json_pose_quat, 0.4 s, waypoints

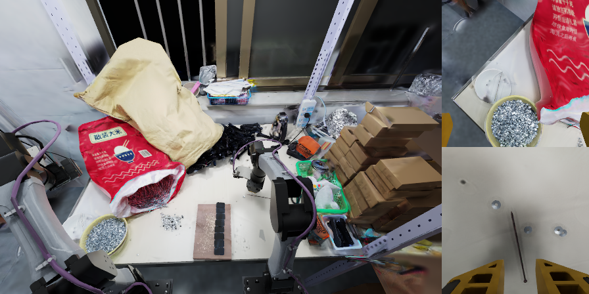R 368 -205 84, 10 6 -99, 92 -38 8, 20. L 236 443 354, 46 41 -79, 67 -74 0, 93. Camera -91 -50 827, 69 -1 -72, -3 -100 -1
{"right": {"position": [0.368, -0.205, 0.084], "rotation": [0.006, 0.830, 0.555, 0.059], "gripper": 0.020}, "left": {"position": [0.236, 0.443, 0.354], "rotation": [0.115, -0.883, -0.339, -0.303], "gripper": 0.093}}

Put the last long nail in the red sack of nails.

{"right": {"position": [0.360, -0.237, 0.044], "rotation": [-0.004, 0.778, 0.628, -0.003]}}
